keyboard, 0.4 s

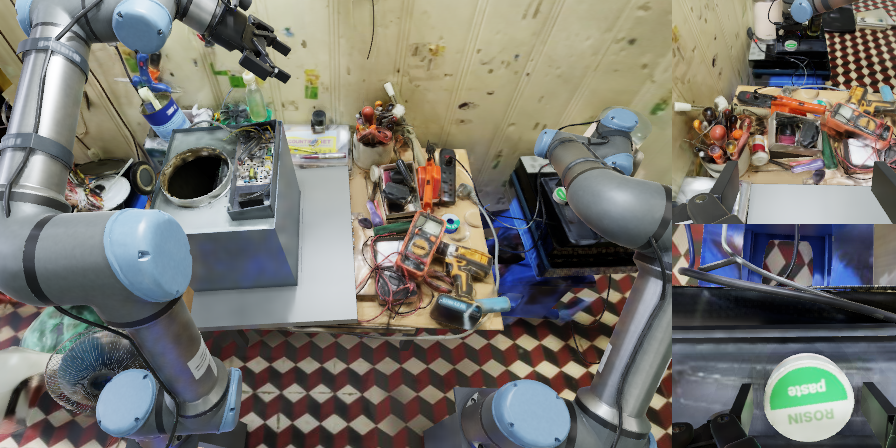R 722 995 762, -1 100 -1, -7 1 100, 74. L -106 492 722, 77 64 5, 6 0 -100, 87. Camera 999, -1 84 55, 100 1 0

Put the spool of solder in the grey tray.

R> r24 x1
